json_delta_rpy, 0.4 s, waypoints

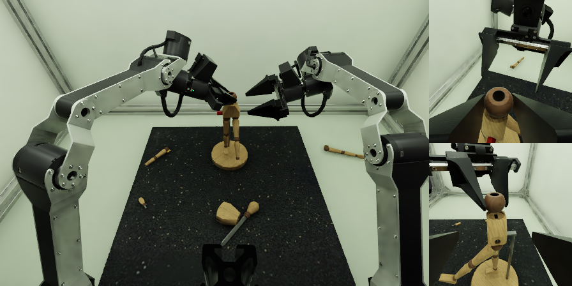R 468 -70 237, 1 94 -34, 100 -2 0, 87. L 466 -13 256, 33 -80 -50, -92 -38 0, 31. Camera -44 9 591, 70 4 -71, 3 -100 -3

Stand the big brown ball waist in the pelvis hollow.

{"right": {"position": {"x": 0.8, "y": -0.2, "z": 0.4}, "rotation": {"roll": -0.1, "pitch": -0.1, "yaw": 0.0}}, "left": {"position": {"x": 0.0, "y": 0.0, "z": -4.0}, "rotation": {"roll": 0.2, "pitch": -0.5, "yaw": 0.4}, "grip": 0.23}}
